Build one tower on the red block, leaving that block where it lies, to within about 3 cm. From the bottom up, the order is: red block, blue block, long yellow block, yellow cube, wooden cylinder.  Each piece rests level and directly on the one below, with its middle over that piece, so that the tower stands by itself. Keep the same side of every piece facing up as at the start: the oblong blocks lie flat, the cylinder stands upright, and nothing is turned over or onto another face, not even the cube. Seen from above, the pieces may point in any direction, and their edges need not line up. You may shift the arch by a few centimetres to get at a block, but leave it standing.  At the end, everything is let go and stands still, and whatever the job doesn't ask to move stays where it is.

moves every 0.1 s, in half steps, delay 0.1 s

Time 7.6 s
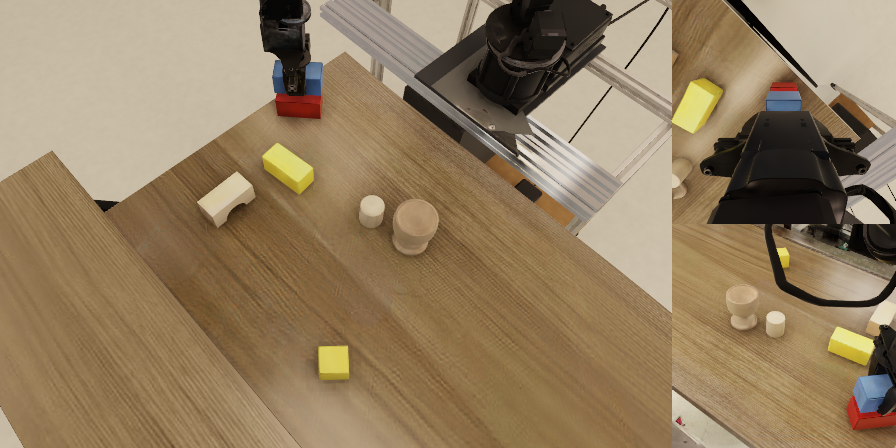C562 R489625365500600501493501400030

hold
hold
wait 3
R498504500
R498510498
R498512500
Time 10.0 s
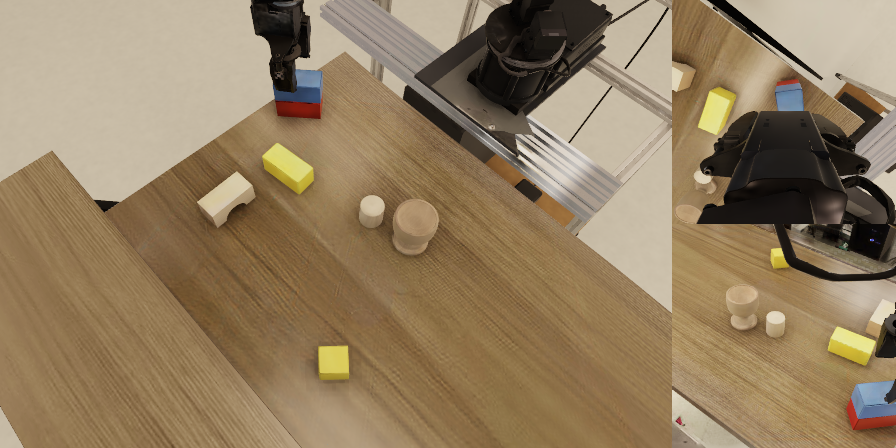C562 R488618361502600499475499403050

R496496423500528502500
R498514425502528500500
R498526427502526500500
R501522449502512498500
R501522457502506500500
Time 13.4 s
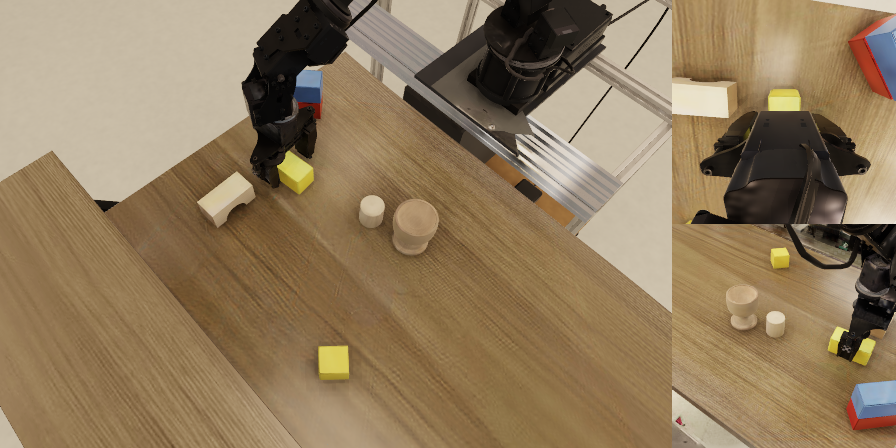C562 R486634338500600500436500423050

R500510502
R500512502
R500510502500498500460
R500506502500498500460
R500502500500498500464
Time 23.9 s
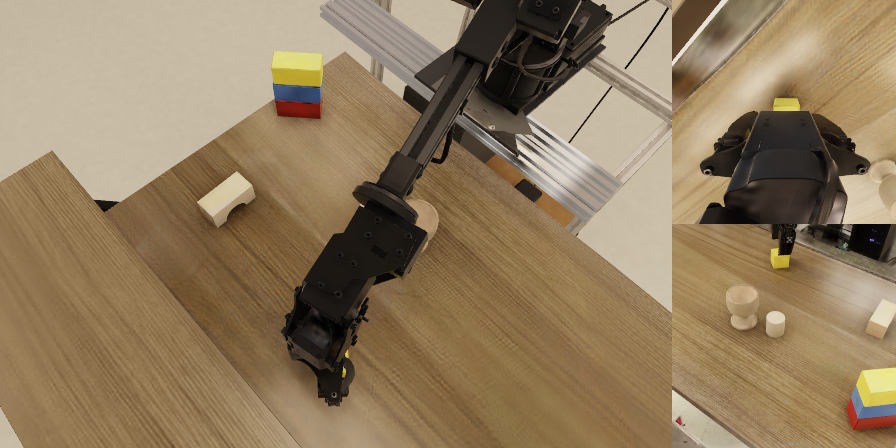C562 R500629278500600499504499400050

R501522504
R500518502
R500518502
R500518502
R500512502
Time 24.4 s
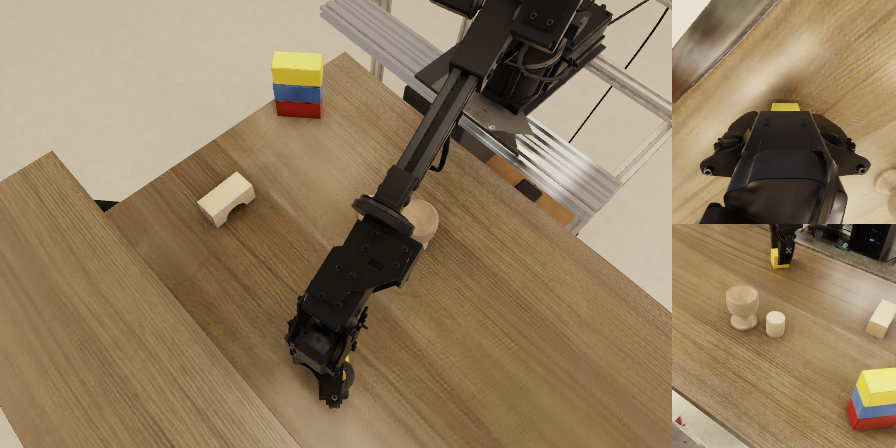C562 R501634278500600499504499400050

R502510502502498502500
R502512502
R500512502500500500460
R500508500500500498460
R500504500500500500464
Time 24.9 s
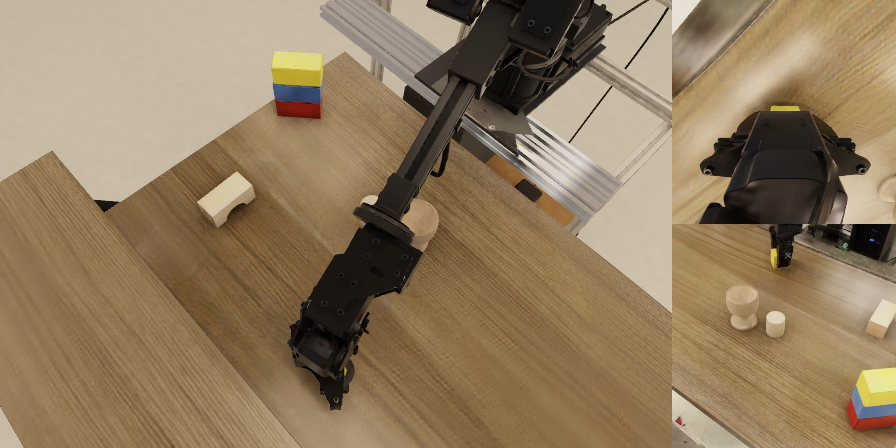C562 R501636278499600500505500400032

R500502500500500500473
R500502502500500498473
R500502500500500500473
R497478503
R495452505
R493440524496500501490
R487438544
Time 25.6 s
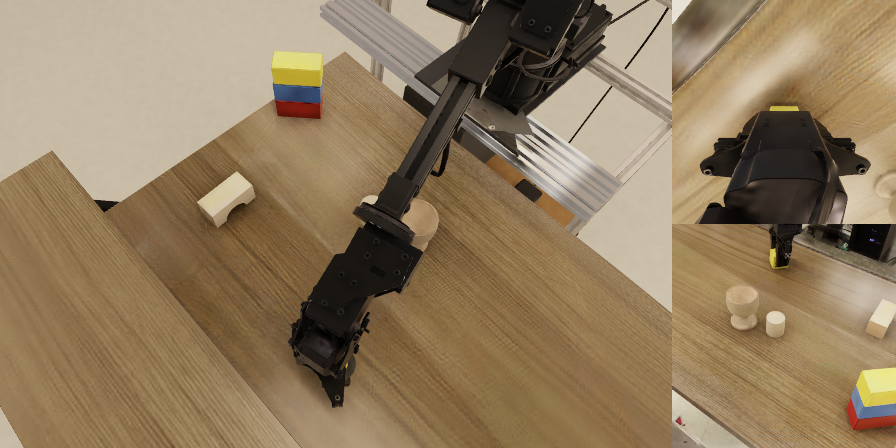C562 R501635279500600502505502400028

R484440557497504503490
R476452569497506503490
R473456573495506503490
R473458575497506503490
R475458575497506503490
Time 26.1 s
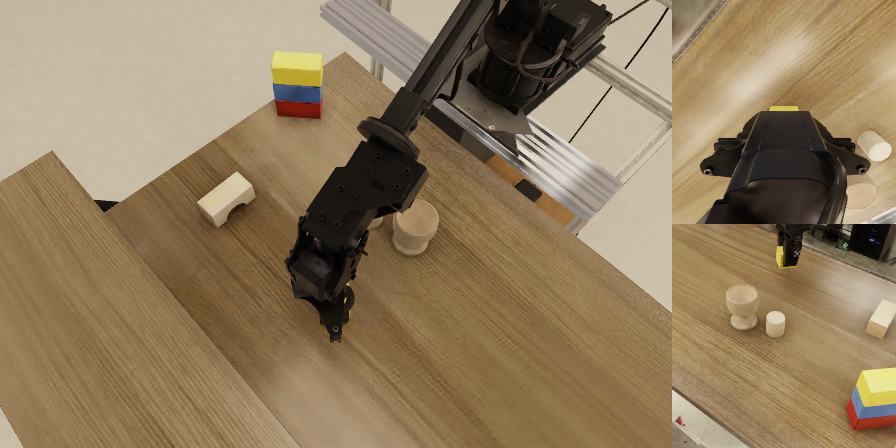C562 R501627292500600502505502400028

R477460575495506503490
R477462575495506503490
R477462575497508503490
R478464576497508503490
R478466578496506501490
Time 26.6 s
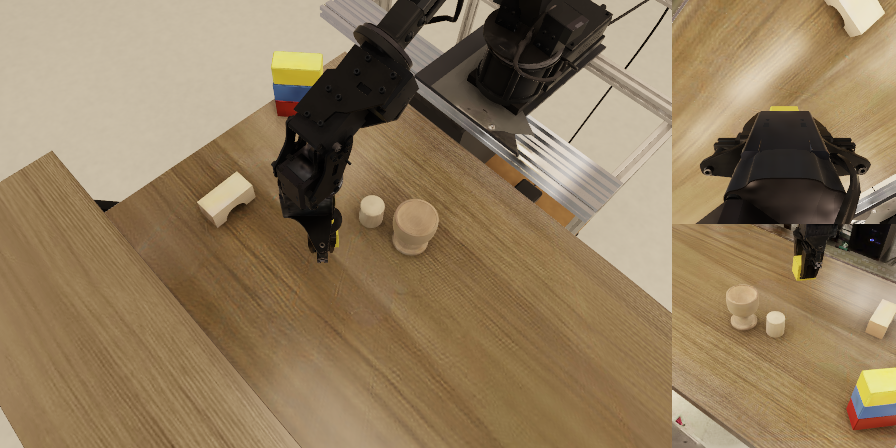C562 R498620311500600502503502400028

R478468578497508503490
R481468580497510503490
R483470580496508501490
R481470582498508502490
R483474583498508500490
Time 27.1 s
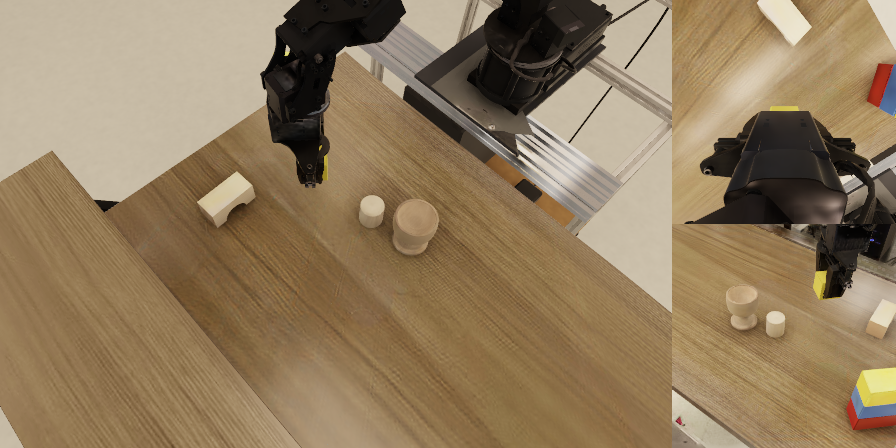C562 R494615328500600502501502400028

R485474583498508500490
R486476585498510500490
R488476585498510500490
R490478584498510500490
R489480582498510500490
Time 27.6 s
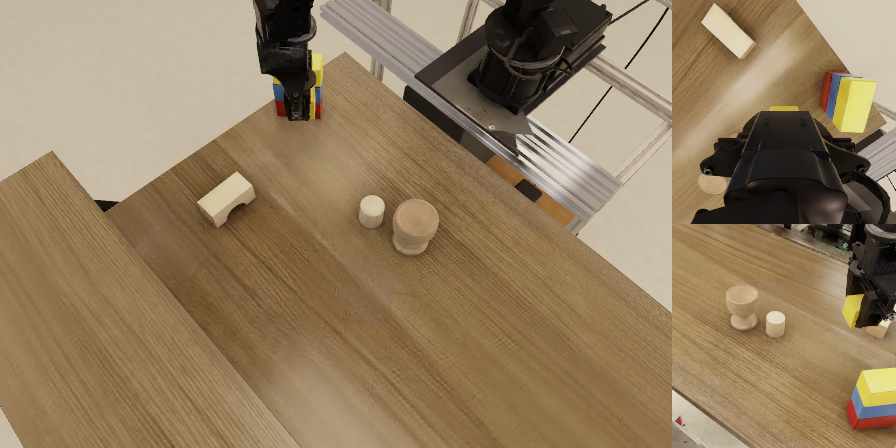C562 R491611346498600502499502400028

R496486556500510498490
R497488550498510498490
R498490549
R498490546498506498490
R498492537498506498490
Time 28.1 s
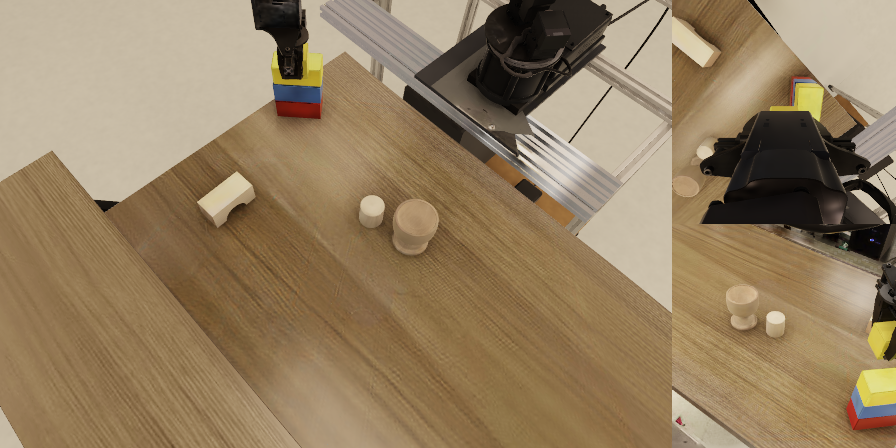C562 R489610359499600503496503400028

R501496533
R500496529
R501496524
R502498518
R502504510
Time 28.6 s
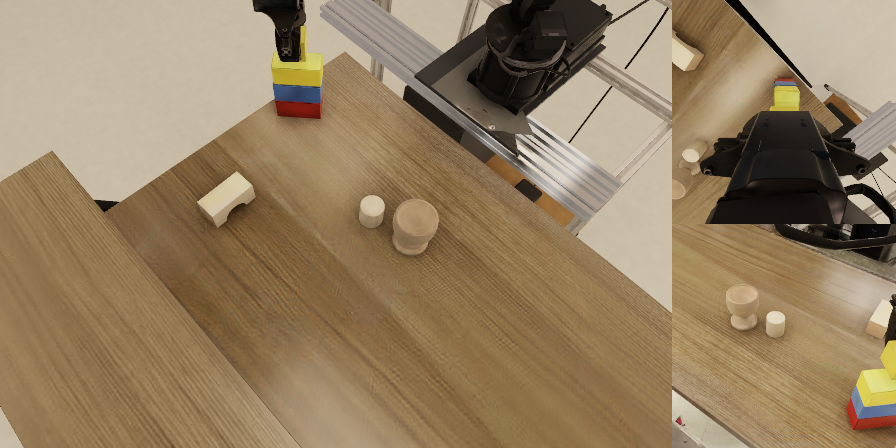C562 R488610364499600503496503400028

R501508506
R503512503
R500508502
hold
hold
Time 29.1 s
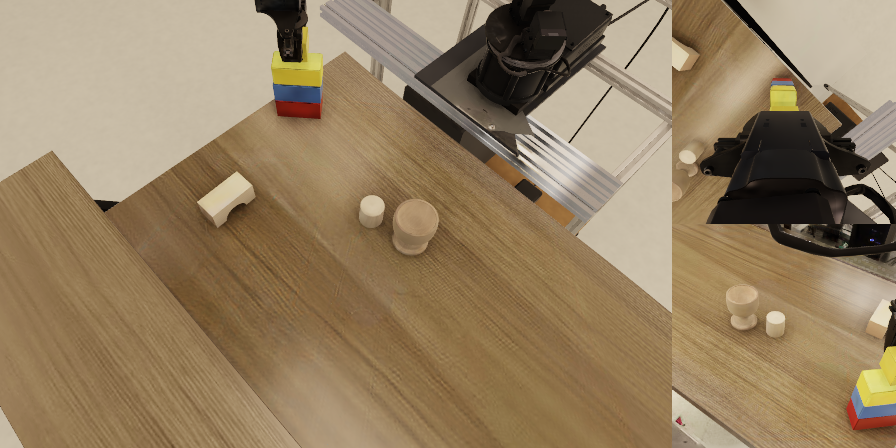C562 R489611365499600503495503400028

hold
hold
hold
hold
hold
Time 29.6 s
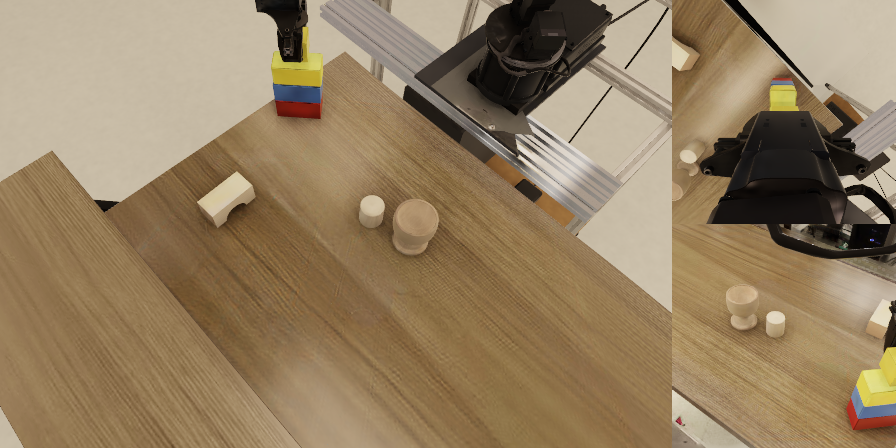C562 R489611365499600502495502400028

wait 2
R500506500500504500490
R502512498
R502510500
R502510498
R503512495498504498490
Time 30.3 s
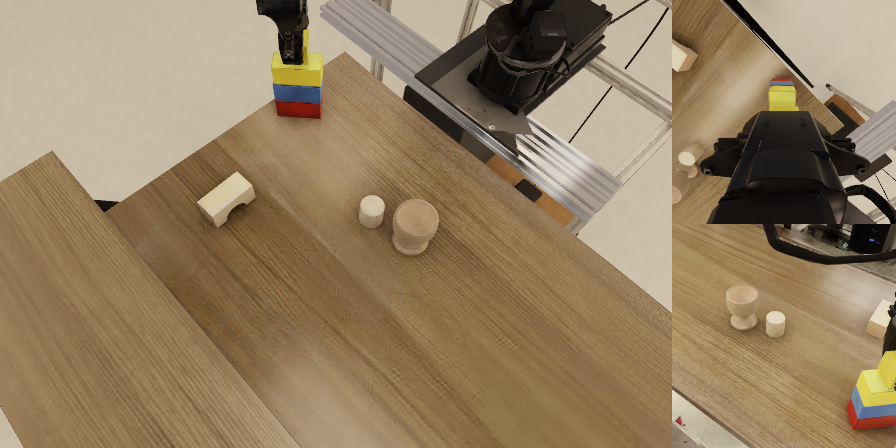C562 R489613365499600502494502400028

R503510497
R502506500
R500504500502502500523
R502504500502502500523
R502504500500502498519
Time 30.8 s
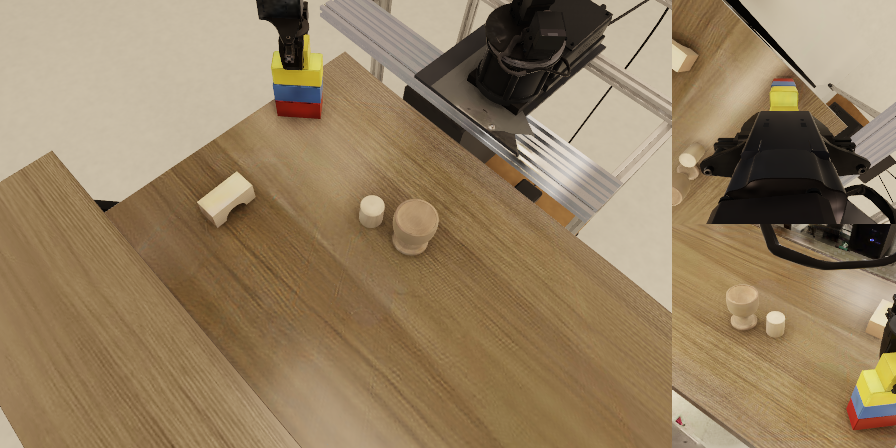C562 R489614365499600501493501400039

hold
hold
hold
hold
R498476498500500502500
R495450497501500504500
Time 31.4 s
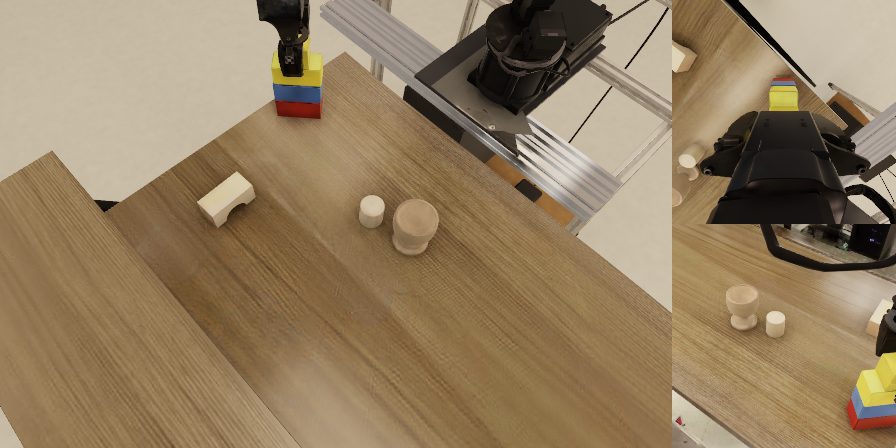C562 R489614365500600501493501400049

R505436487
R511430475501500504500
R521448455499504504500
R531470436501504504500
R538492430500500502500
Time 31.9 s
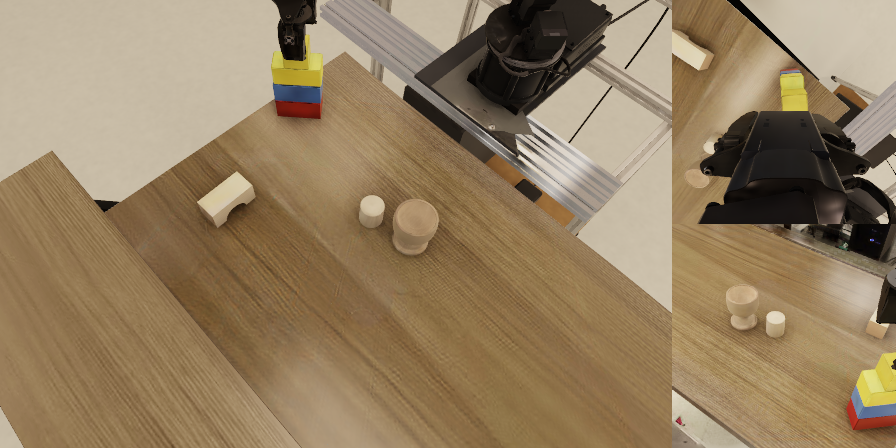C562 R492604360500600500484500401049

R542506428500498500500
R538518430502498500500
R536524431500498502500
R535530433500498502500
R535532433500498500500
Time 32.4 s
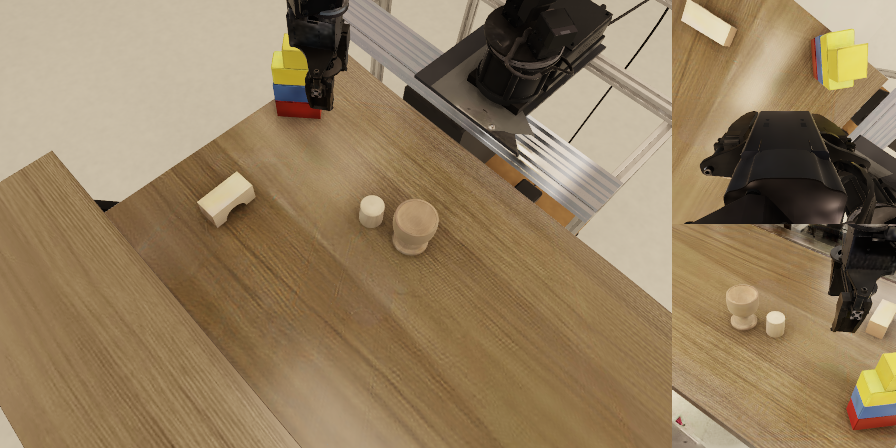C562 R500608345501600500476500403050

R537534435500498500500
R539538436502498500500
R537542437502498500500
R534538441502496500500
R528526461504494499500
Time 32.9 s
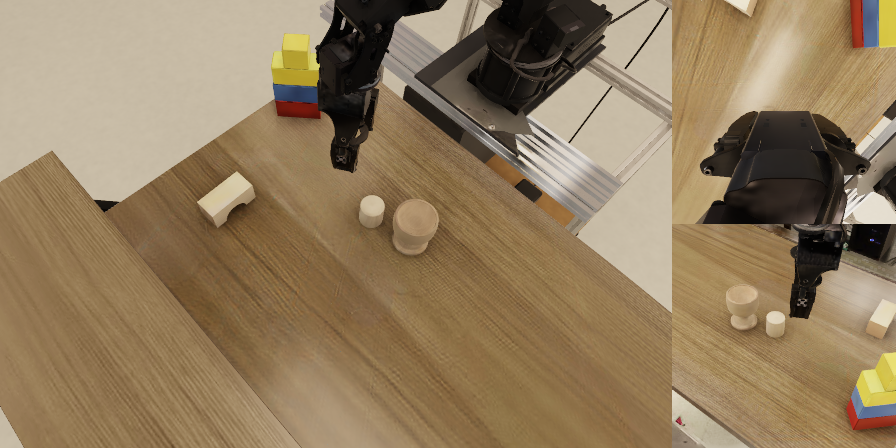C562 R507616331499600499470499405050

R522524469502494500500
R518524471500498500500
R516522478
R513520483
R509520486
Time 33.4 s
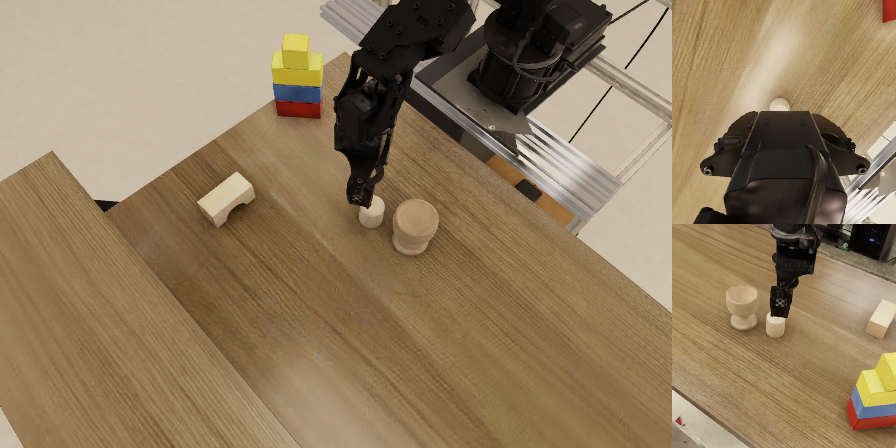C562 R510622324500600500469500405050

R508518490
R507516492500498502500
R505510493
R505510495
R503512497
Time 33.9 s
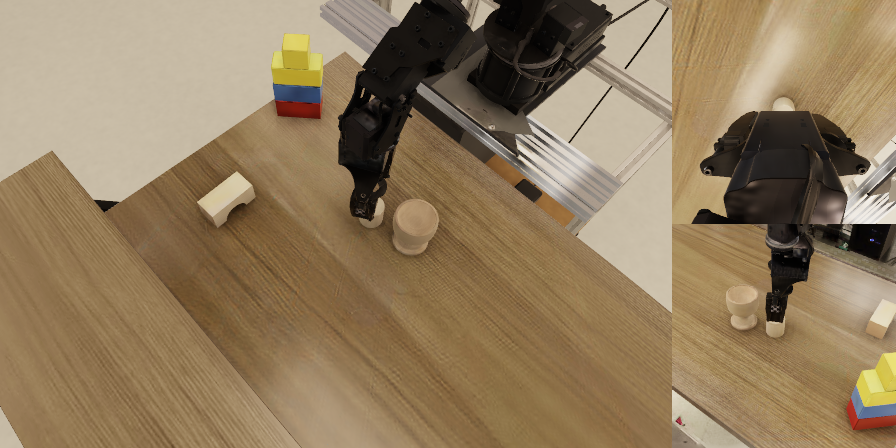C562 R511625323500600500469500405050

R503516497
R503510497
R503504497
R503500495
R503500495
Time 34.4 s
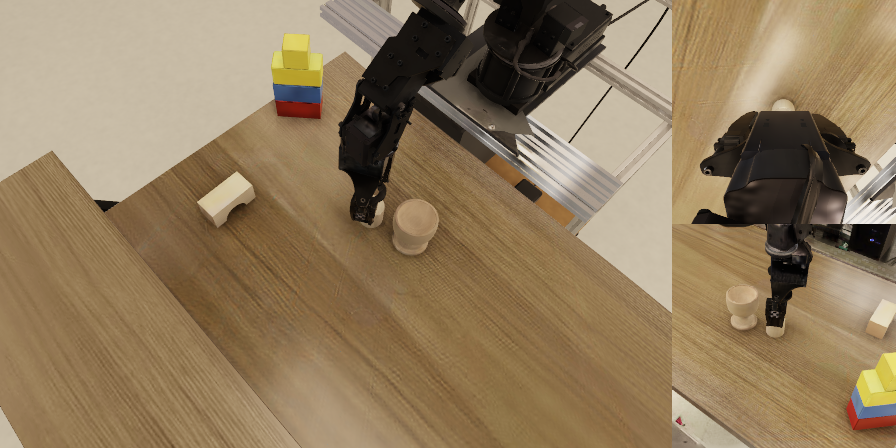C562 R511627323500600500469500405050

R503500497
hold
hold
hold
hold
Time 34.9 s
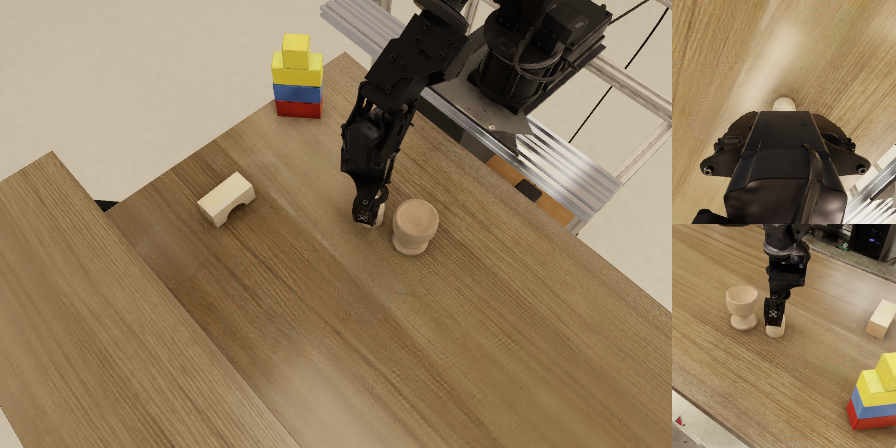C562 R512627323500600500470500405050

hold
R498514500
R498526502
R503526505504498499500
R503522503
R502520502
R502520502
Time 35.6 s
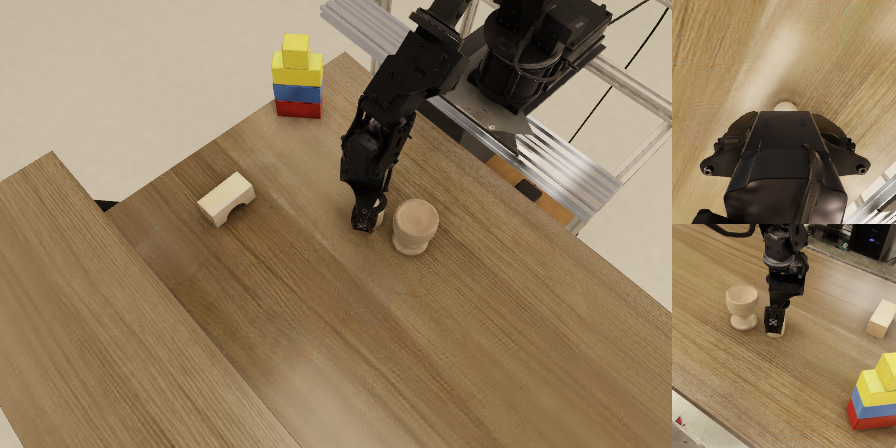C562 R512632322499600500470499405050

R502518502
R502512502
R503512503
R500514502
R500510502502500498460
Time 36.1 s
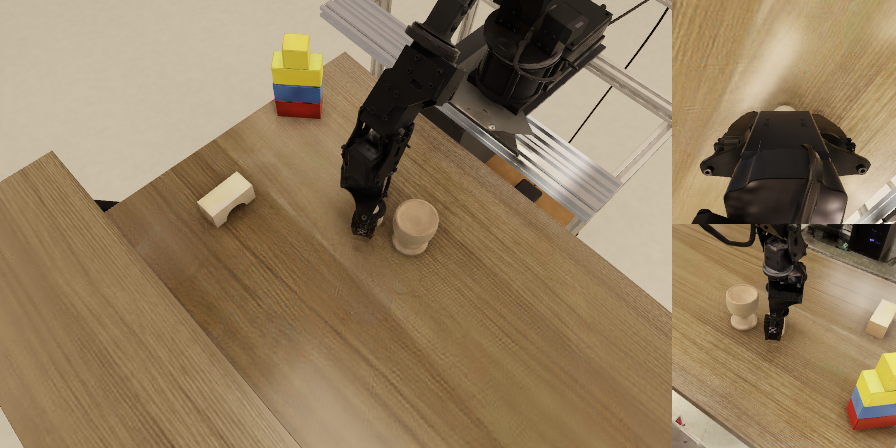C562 R512636322499600500470500405050

R502508502502500498460
R502504502502500500465
R500502502500500500472
R500502500500500500472
R500502500500500500472
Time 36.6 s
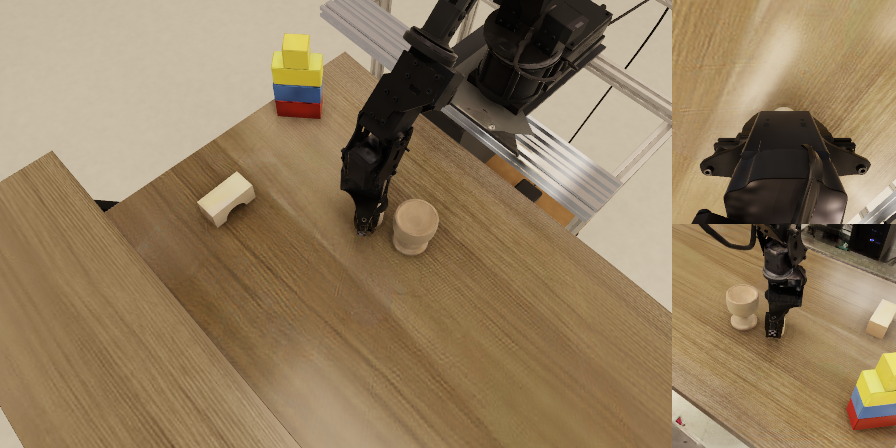C562 R512636323499600500470500405029

R492484500
R484468499497498503490
R481446508
R479430517
R468426532
R465432545497502505490
R462438553
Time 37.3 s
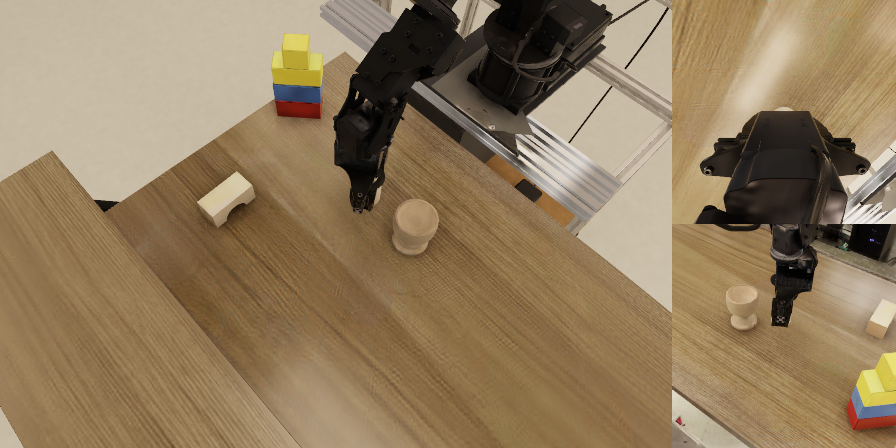C562 R510627326501600501472501404029

R461440558499502504490
R462442561
R460442562
R461442564498504502490
R463444565
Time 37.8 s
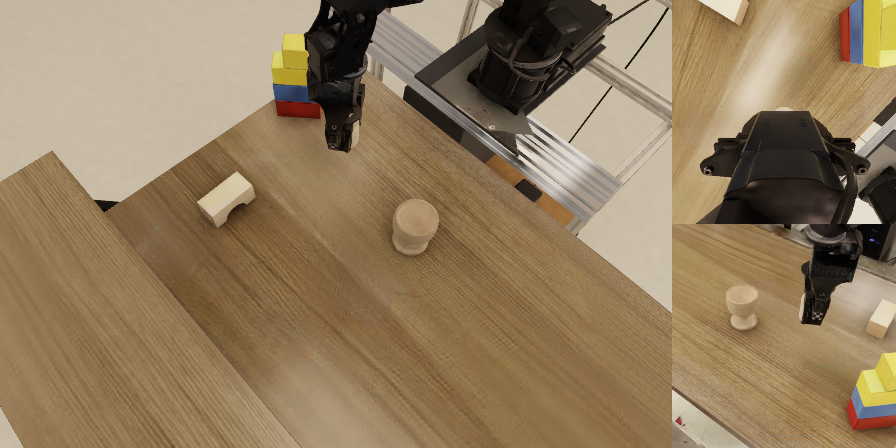C562 R504616337501600500474501403029

R463448567501504504490
R463450567
R464454571498504502490
R466462571
R477474552500506502490
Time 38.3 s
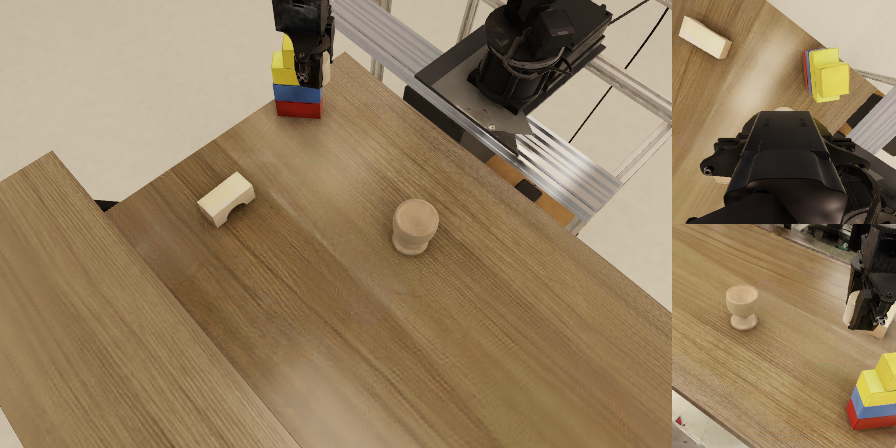C562 R496606350501600500477500403029

R479482545
R483488543
R486490538
R489496533
R488498531500502498490
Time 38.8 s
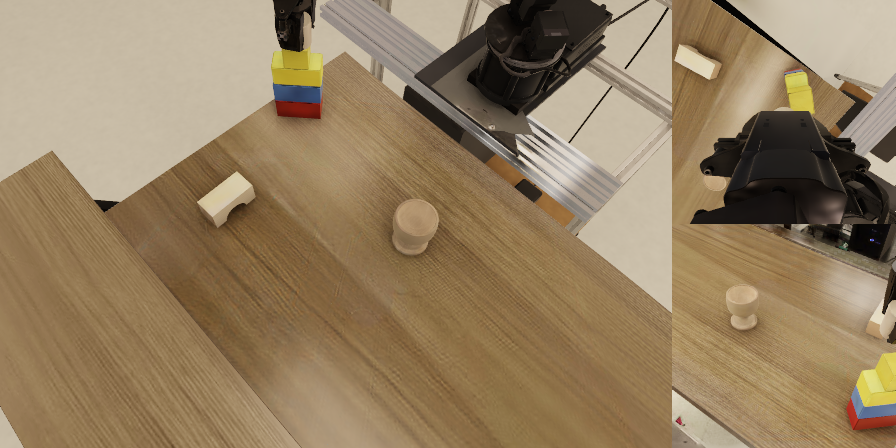C562 R491601359497600500475499403029

R490500529
R493498524
R499504516
R502508510
R504510507499500496490
